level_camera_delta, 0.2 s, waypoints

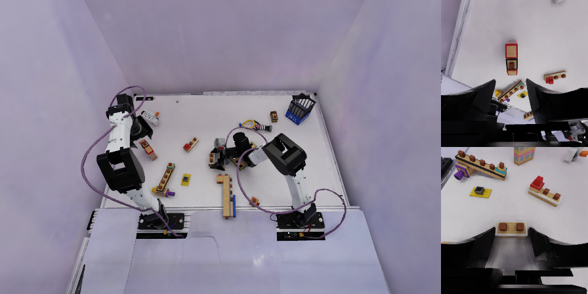R -60 935 480, -96 27 0, -1 0 100, 81. L -385 804 512, -20 95 22, 75 0 66, 70. Camera 953, -2 86 51, 100 2 0

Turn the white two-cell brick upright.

R505500498496501497501 L500500500500500500501
